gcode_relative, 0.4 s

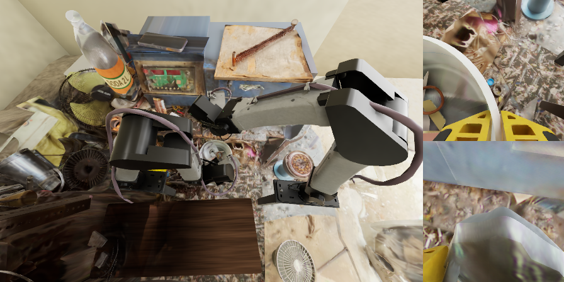R 272 22 91, 71 7 -71, 13 -99 3, 71. L 100 -27 -75, 42 -43 -80, -81 -57 -13, 6. Camera -81 -2 586, 43 7 -90, 8 -100 -4

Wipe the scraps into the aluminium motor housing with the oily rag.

T1 G91 G1 X-41.8 Y-16.9 Z-1.3 A0.9 B-1.4 C4.5 S58.4
T2 G91 G1 X-39.0 Y17.3 Z22.0 A0.7 B0.1 C-13.4 S0.0
